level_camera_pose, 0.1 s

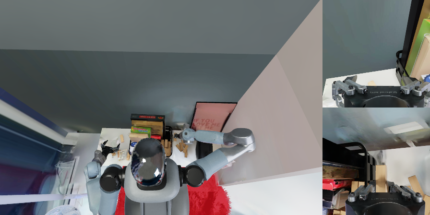R 119 1322 453, -25 93 26, 96 28 -5, 24. L -391 1221 382, 19 57 80, 97 1 -24, 104. Camera 1445, -1 87 50, 100 1 0
R530831363475593526596528495024 L402805345519557580597501476104

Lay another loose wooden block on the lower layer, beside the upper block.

R528818355477593527596526494013
